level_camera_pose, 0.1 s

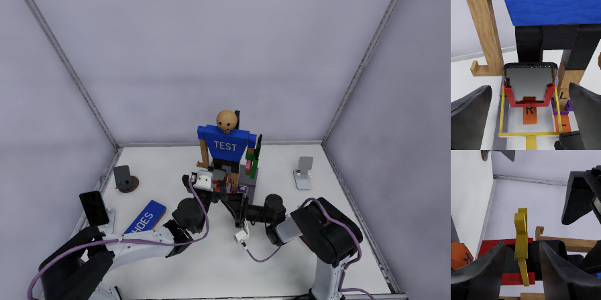R -8 686 404, -99 1 14, -2 -99 -12, 38. L -48 600 443, 23 -11 97, 97 -1 -23, 84. Camera 836, 0 72 69, 100 0 0
R498671351401501514498401488038 L488650361523489597597499477084

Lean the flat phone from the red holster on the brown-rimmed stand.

R498672351401501515497401489038
